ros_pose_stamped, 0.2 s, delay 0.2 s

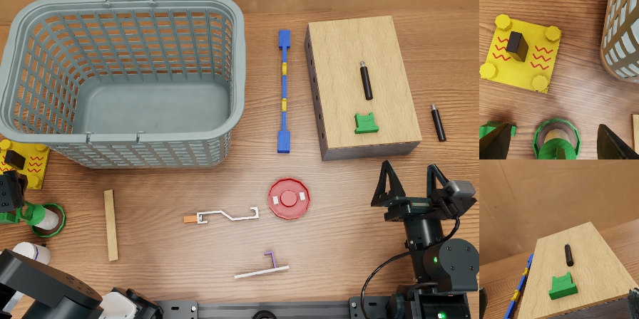R 244 -246 203, 100 3 -2, 2 -94 -33, 94. L 251 502 164, 53 5 -84, 13 -99 2, 57. Camera 21 35 895, 34 3 -94, -2 -100 -4
right_pose: {position: {x: 0.2438, y: -0.2457, z: 0.2030}, orientation: {x: -0.707, y: 0.110, z: -0.686, w: 0.130}}
right_gripper: {position: 0.0942}
left_pose: {position: {x: 0.2515, y: 0.5024, z: 0.1635}, orientation: {x: -0.958, y: -0.068, z: -0.279, w: 0.008}}
left_gripper: {position: 0.0568}

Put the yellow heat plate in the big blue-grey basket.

left_pose: {position: {x: 0.3088, y: 0.5729, z: 0.1111}, orientation: {x: -0.966, y: 0.035, z: -0.256, w: -0.012}}
left_gripper: {position: 0.0557}
